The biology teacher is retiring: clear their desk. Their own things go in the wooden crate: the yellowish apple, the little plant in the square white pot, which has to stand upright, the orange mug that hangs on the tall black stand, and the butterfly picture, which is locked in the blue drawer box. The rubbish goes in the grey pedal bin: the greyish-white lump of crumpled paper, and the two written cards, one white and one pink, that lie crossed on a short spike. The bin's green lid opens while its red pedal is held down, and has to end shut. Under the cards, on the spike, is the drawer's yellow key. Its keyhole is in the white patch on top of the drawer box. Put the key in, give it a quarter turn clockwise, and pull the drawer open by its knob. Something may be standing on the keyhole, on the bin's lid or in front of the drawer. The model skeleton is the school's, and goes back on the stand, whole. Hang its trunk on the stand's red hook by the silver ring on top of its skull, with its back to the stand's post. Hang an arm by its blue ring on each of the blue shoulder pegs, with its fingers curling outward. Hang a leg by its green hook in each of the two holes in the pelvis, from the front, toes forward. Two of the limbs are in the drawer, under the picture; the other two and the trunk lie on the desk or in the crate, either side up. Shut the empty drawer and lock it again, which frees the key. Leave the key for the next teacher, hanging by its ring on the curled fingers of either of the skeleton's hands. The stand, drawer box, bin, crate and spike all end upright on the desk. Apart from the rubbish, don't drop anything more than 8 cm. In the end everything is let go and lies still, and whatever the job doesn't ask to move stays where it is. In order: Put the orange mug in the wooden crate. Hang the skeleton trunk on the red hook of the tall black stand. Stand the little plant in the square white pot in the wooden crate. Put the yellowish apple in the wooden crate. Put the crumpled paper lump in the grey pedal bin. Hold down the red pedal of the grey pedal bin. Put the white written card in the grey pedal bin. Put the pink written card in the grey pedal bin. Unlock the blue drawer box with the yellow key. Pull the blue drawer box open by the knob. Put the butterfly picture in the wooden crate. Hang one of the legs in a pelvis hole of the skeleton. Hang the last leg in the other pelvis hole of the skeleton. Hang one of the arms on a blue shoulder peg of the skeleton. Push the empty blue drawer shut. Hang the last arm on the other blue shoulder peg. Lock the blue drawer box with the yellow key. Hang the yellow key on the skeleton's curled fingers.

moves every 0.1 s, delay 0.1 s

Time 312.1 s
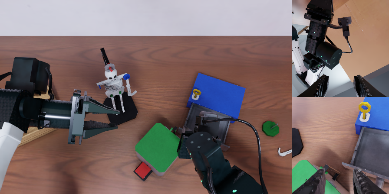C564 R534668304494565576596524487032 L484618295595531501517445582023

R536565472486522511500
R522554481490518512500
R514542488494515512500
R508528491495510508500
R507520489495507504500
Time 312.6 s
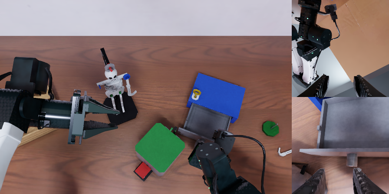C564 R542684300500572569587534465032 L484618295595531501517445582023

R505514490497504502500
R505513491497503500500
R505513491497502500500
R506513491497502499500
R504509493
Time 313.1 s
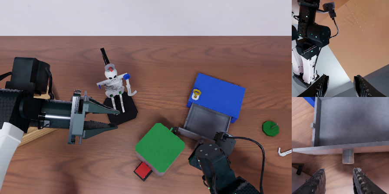C564 R543687298501574568586535461032 L484618295595531501517445582023

R503504496
R502501498
R502501499
R502500499
hold
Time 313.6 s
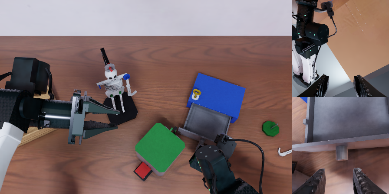C564 R543688297502574567585534460032 L484618295595531501517445582023

hold
hold
hold
hold
R502509502498500499500
R504519504497501498500
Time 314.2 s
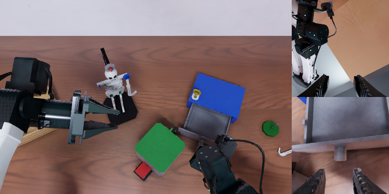C564 R544688298502574567585534460032 L484618295595531501517445582023

R503524509497500498500
R503525512
R503518516499499500500
R503515517
R505510519
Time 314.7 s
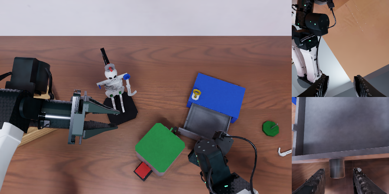C564 R545695304505574567584534457032 L484618295595531501517445582023

R505507521499497500500
R506500529
R509498534
R511497538500497500500
R511497540501496500500
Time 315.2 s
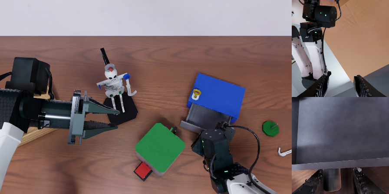C564 R549698313504575566583534456032 L484618295595531501517445582023

R510497539501496500500
R509497537501496500500
R508497532501496500500
R506496529502496500500
R504496525502496500500
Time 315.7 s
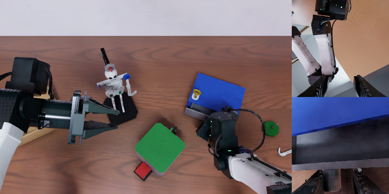C564 R554698324504575566584534457032 L484618295595531501517445582023

R503496522502496500500
R502495519502497500500
R502495517502497500500
R501495515502497501500
R500495513502498501500
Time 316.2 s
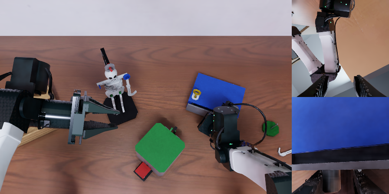C564 R555698327503575566585533458032 L484618295595531501517445582023

R500495512
R500495512
R500495512
R499495510
R499495507
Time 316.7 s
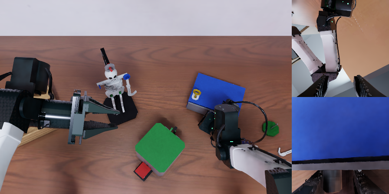C564 R555698329502575566585534459032 L484618295595531501517445582023

R499497504
R500497503
R500498503
R501498503
R501498502
R501498502
R501498502
R501498502
R501498502
R501498502
R501498502
R500498501
R500498501
R500498501
hold
R501498501
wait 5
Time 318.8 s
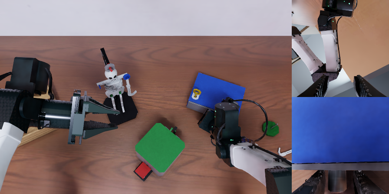C564 R555697330501575567585534460032 L484618295595531501517445582023

hold
R504489499501501500500
R508479497503503501500
R518468490500505503500
R526464484497508505500
R537472469489511509500
R541486456481512513500
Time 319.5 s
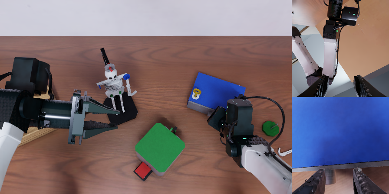C564 R566685326507577563580534450032 L484618295595531501517445582023

R545496446474513517500
R545497447473513520500
R548494456476512521500
R551496464477511521500
R555506473476511522500
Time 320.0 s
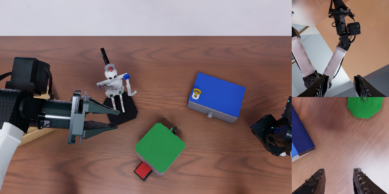C564 R597680303501597523550520416032 L484618295595531501517445582023

R558511479476511521500
R556515487478510520494
R552517491479509519494
R535523492482506517500
R522527491484505514500
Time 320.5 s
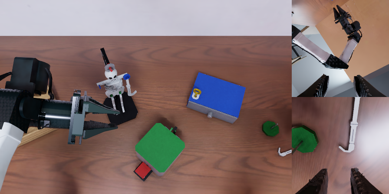C564 R624683300482598497531503405027 L484618295595531501517445582023

R505527492489502511500
R497525495493501507500
R490518495496500507500
R488513494496500507500
R487512494496500507500
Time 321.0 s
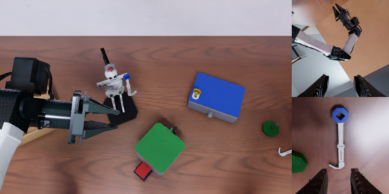C564 R627687299479598492529499404027 L484618295595531501517445582023

R487512494496500507500
R487512494496500507500
R487512494496500507500
R488510495497500506500
R489507496498500505500
R490504496498500504500
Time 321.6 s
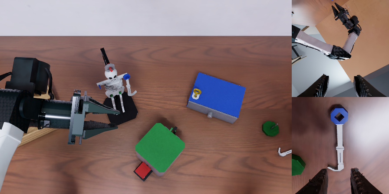C564 R626689299477597490529497404027 L484618295595531501517445582023

R492503497499500503500
R495502499
R497501500
hold
hold
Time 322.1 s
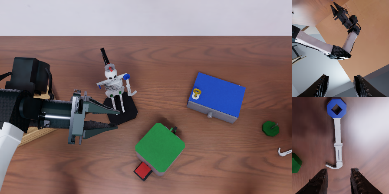C564 R625690298475596489529497404027 L484618295595531501517445582023

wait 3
R496507499499499501500
R492514498
R493520498
R494521501
R496518503
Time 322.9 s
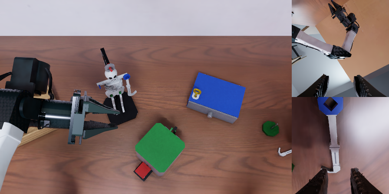C564 R622696296473595488529496404027 L484618295595531501517445582023

R496518504
R497514504501499499500
R498511504
R499506504
R500503504
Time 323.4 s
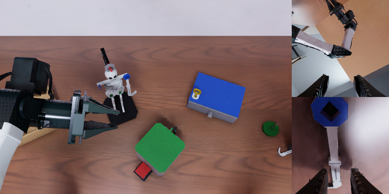C564 R622701296473596488530497405027 L484618295595531501517445582023

R500502504
R500502504
R499501503
R500500503
hold
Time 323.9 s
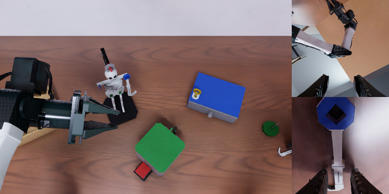C564 R621701297474596488530497405027 L484618295595531501517445582023

hold
hold
R501500501500500500473
R501500501500500500473
R501499501500500500493
R501499501501500500493
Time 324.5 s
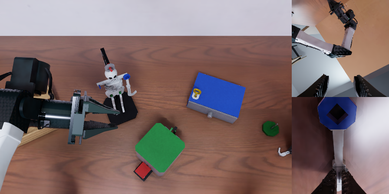C564 R621701297474596488530497405008 L484618295595531501517445582023

R502500501501500499493
R506484505503500497493
R509469509504500496493
R510462510505500495493
R508460507505500495493
R500469500502500498493
R496475496500500500493
R498481498
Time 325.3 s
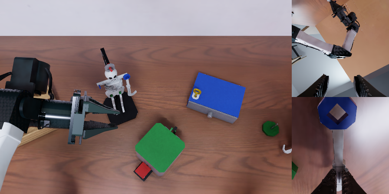C564 R621694297472595487530496405008 L484618295595531501517445582023

R501483501502500497493
R503484503503500496493
R503484503503500496493
R504484503503500496493
R504484502503500497493
R504485502503500497493
R503489502503500497493
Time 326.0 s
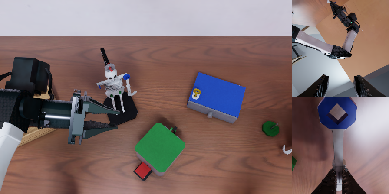C564 R621691297473596488530497405008 L484618295595531501517445582023

R502494500
R500499499
hold
R500502499
R500502499
R500502499
R500502499
R500502499
R500502499
R500502499
R499502499
R482496502503495499493 L493502503506502506500
R464489504507490497493 L485504506512504512500
